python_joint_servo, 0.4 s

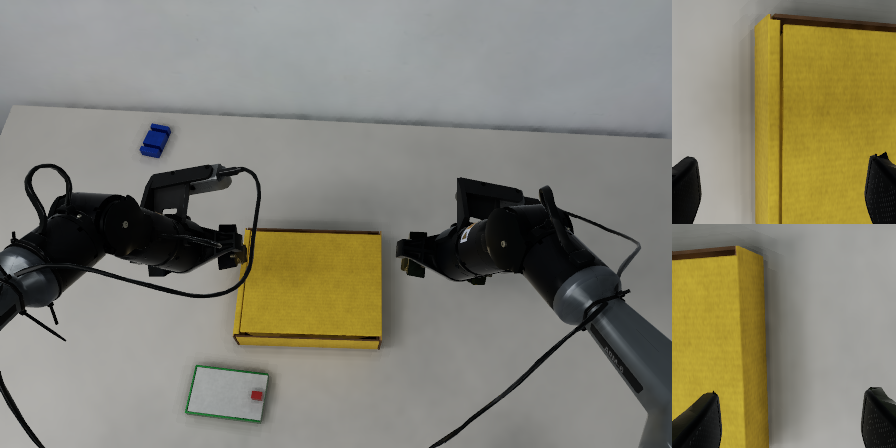R joints 21 90 -59 13 44 13, 316 -137 132, 24 28 -93, 3 -96 -28, 59. L joints -17 87 -56 -19 43 -12, 307 148 135, 26 -30 -92, 4 -95 32, 71. Camera 14 -31 821, 45 3 -89, 6 -100 0
right.servo_j([0.369, 1.572, -1.033, 0.234, 0.767, 0.231])
right.gripper.move(0.059)
left.servo_j([-0.304, 1.516, -0.973, -0.334, 0.747, -0.206])
left.gripper.move(0.071)

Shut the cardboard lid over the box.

right.servo_j([0.359, 1.558, -1.041, 0.210, 0.791, 0.230])
right.gripper.move(0.060)
left.gripper.move(0.070)
